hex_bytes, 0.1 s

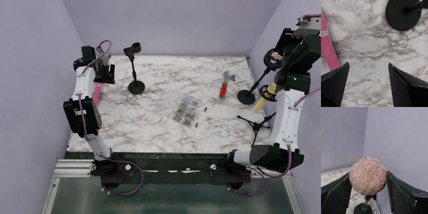R 510 447 570, 37 -8 93, 91 -18 -38, 51. L -285 772 618, 19 82 54, 97 -9 -21, 63. Camera 936, 1 86 51, 100 -1 0

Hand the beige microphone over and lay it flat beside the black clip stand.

8887A47918527FB846E1183F9187687A98A886E2BB
